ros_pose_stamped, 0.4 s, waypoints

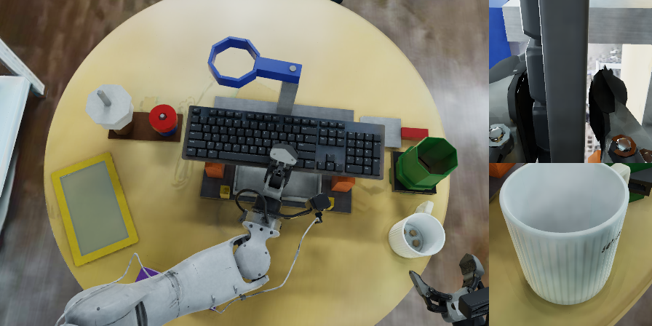R 343 -359 97, 90 42 -14, 42 -91 0, 116. L 528 -20 103, 98 -16 8, 8 0 -100, 22. Camera 221 22 918, 31 5 -95, 16 -99 0
right_pose: {position: {x: 0.3427, y: -0.3592, z: 0.0967}, orientation: {x: -0.736, y: -0.163, z: -0.642, w: 0.142}}
right_gripper: {position: 0.1165}
left_pose: {position: {x: 0.5281, y: -0.0203, z: 0.1027}, orientation: {x: -0.434, y: 0.521, z: -0.556, w: 0.480}}
left_gripper: {position: 0.0220}

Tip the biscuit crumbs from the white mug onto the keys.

right_pose: {position: {x: 0.3427, y: -0.3593, z: 0.0967}, orientation: {x: -0.736, y: -0.163, z: -0.641, w: 0.141}}
right_gripper: {position: 0.1172}
left_pose: {position: {x: 0.5291, y: -0.0206, z: 0.0995}, orientation: {x: -0.433, y: 0.519, z: -0.559, w: 0.481}}
left_gripper: {position: 0.0000}
